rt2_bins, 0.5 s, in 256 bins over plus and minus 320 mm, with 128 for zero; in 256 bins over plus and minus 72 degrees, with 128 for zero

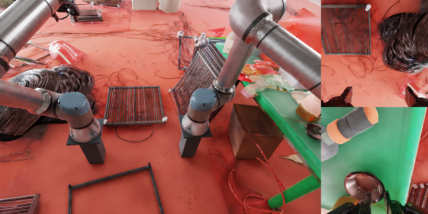R -234 -718 537, 50 -18 -85, 1 98 -21, 24. L 376 355 734, 50 -1 -87, 1 100 0, 87. Camera -571 2 1057, 69 -11 -71, -11 -99 6

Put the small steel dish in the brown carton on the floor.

0 130 128 127 128 128 128 186 128 128 128 128 128 128 1
